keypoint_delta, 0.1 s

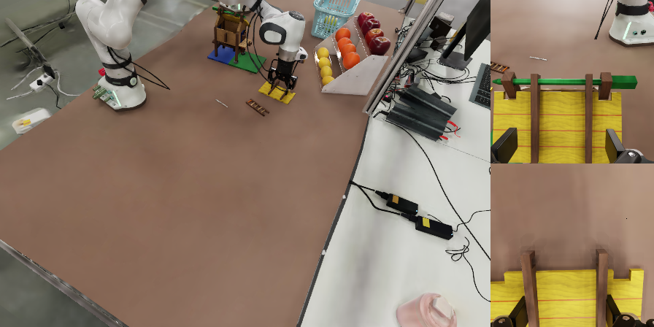R 225 850 1050, -3 100 -6, 86 -1 -51, 74. L -11 636 1396, -31 59 -74, -92 1 40, 89. Camera 862, 5 82 58, 100 -6 0

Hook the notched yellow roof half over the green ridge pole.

R494472502511500496491501510 L500500500496500502504500498
